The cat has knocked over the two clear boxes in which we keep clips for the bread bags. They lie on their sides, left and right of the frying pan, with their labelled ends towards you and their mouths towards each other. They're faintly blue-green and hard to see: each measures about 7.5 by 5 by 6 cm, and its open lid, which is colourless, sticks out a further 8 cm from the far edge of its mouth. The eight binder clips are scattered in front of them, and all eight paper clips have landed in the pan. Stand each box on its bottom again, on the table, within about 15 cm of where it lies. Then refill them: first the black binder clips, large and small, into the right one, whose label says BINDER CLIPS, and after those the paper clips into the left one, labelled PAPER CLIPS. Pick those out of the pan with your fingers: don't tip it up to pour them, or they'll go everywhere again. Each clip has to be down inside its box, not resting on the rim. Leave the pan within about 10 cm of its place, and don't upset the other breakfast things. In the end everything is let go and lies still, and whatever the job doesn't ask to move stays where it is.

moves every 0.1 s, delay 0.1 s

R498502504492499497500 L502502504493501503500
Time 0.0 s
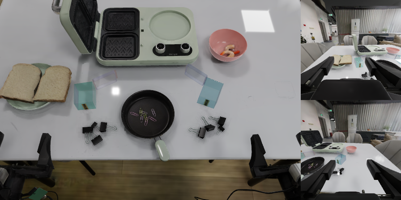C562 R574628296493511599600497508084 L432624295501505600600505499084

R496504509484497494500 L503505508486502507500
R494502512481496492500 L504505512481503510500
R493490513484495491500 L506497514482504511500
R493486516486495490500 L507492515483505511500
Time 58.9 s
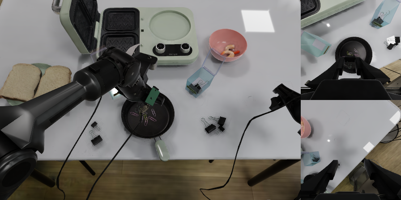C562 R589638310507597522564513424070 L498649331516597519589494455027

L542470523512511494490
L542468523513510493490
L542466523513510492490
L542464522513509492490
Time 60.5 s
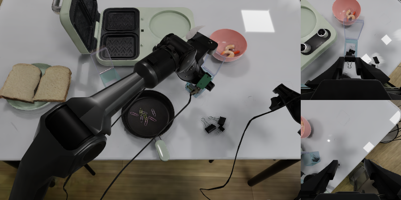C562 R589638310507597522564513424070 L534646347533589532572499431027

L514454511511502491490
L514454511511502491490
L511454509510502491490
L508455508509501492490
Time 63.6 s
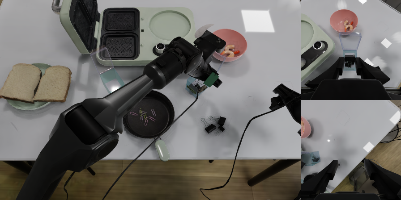C562 R589638310507597522564513424070 L542649355540583539570501428027

L503510503
L501510501
L500510500
L500510499
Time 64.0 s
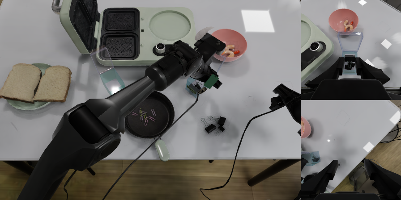C562 R589638310507597522564513424070 L543652355540582540570501428027

L500510499
L499511499
L499511499
L499508499
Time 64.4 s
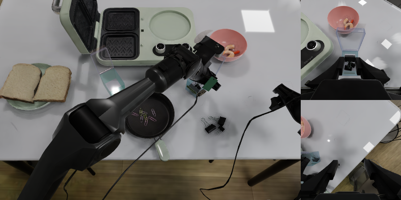C562 R589638310507597522564513424070 L542655355540582540570501428027

L500504499
L500503498499501500514
L499503498
L499503498
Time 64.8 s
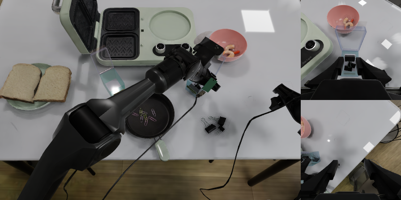C562 R589638310507597522564513424070 L543655356541582540569501428039

L499503498499500500491
L499503498498499500491
L499503498499499500495
L498503498
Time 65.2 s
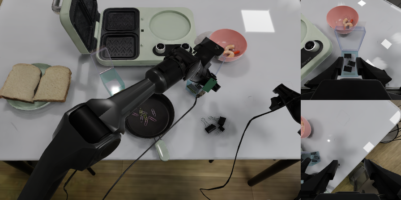C562 R589638310507597522564513424070 L543655356541582540569501428031

L498503499
L499502499
L499502499
L499502499
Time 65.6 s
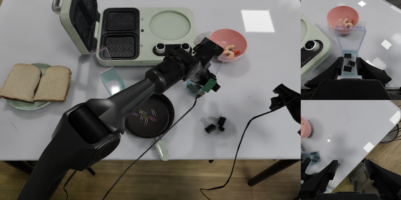C562 R589638310507597522564513424070 L543655355541582541570500428030

L499502499
L499502499
L499502499
L499502499
L499502499
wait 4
L492491495500504504500
L485482491500508508500
L476485486501513512500
L471488485503516514500
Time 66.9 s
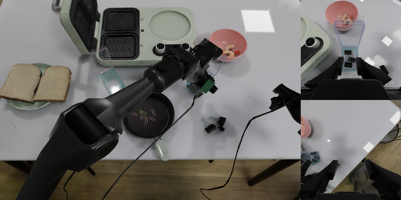C562 R589638310507597522564513424070 L538655352536586535564505423030

L471490485505518512526
L472492486505519512526
L472493486505519511513
L472495487504519511500
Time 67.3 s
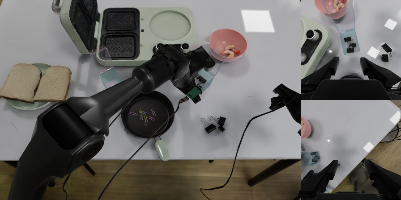C562 R589638310507597522564513424070 L527655345529591529545514412056

L471496486504519510500
L470498486503519510500
L469499485502520511500
L470500485502520510500
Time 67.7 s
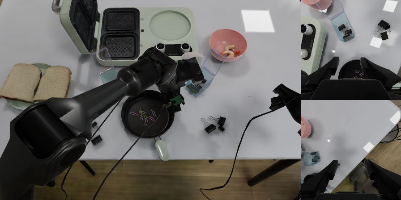C562 R589638310507597522564513424070 L516654339523594525522520404056

L469501484501520510500
L468503483501521510500
L468505482500521510500
L468506482499521510500
